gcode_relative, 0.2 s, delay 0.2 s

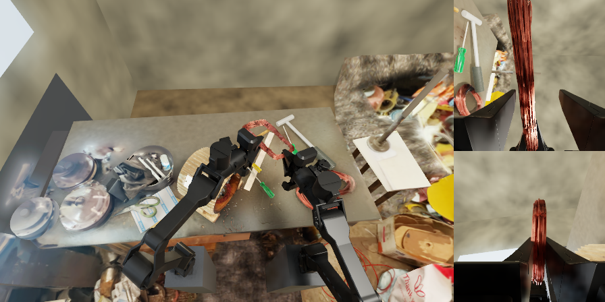R 286 -129 331, 91 41 -6, -10 8 -99, 8. L 321 -47 341, 66 -74 -15, 10 -11 99, 47. Camera -119 45 990, 54 2 -84, -1 -100 -3

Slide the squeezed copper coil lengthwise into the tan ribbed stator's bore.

T1 G91 G1 X-14.7 Y0.0 Z-8.1 A-2.1 B1.4 C1.0 S0.0
T2 G91 G1 X-12.0 Y48.2 Z4.5 A0.1 B0.4 C8.8 S46.2
